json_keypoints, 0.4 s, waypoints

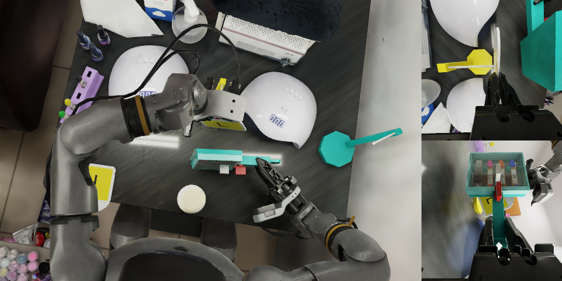R 231 -150 88, 64 77 -7, 13 -2 99, 18. L 305 -20 125, 0 -34 -94, -100 -1 0, 3. Camera 146 30 859, 15 -9 -99, 17 -98 11
{"right": {"points": [154.6, -242.3, 96.3, 228.8, -149.8, 69.6, 233.7, -150.7, 107.2]}, "left": {"points": [304.6, 21.2, 238.0, 293.2, -19.8, 125.2, 316.0, -19.7, 125.2]}}

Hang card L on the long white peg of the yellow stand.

{"right": {"points": [154.7, -242.2, 96.4, 230.0, -149.9, 78.6, 232.7, -150.4, 98.4]}, "left": {"points": [300.5, 22.0, 240.1, 290.8, -19.4, 127.5, 310.8, -19.2, 127.5]}}
